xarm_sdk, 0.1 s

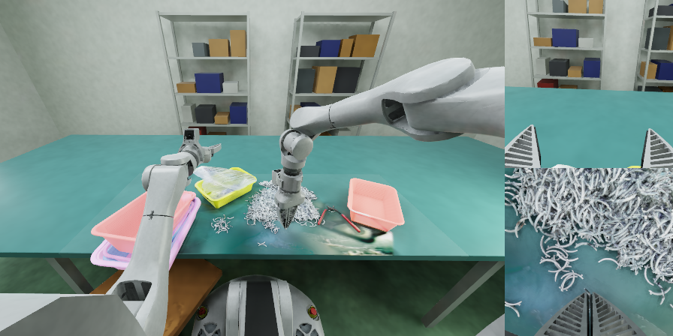R 270 -102 40, -1 -1 -100, 40 -92 0, 2. L 517 232 260, 98 1 -22, 1 -100 0, 118. Base. Camera -238 26 586, 87 0 -50, 0 -100 0
right.set_servo_cartesian([270.2, -102.1, 40.4, 179.9, 0.4, 23.6])
right.set_gripper_position(16)
left.set_servo_cartesian([517.4, 232.1, 259.8, 179.5, -77.5, 0.9])
left.set_gripper_position(839)
base.move(0.0, 0.0, 0.0)

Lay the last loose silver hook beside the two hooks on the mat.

right.set_servo_cartesian([252.9, -78.3, 40.2, 180.1, 0.5, 26.3])
right.set_gripper_position(0)
left.set_gripper_position(838)
base.move(-0.1, 0.0, 0.0)
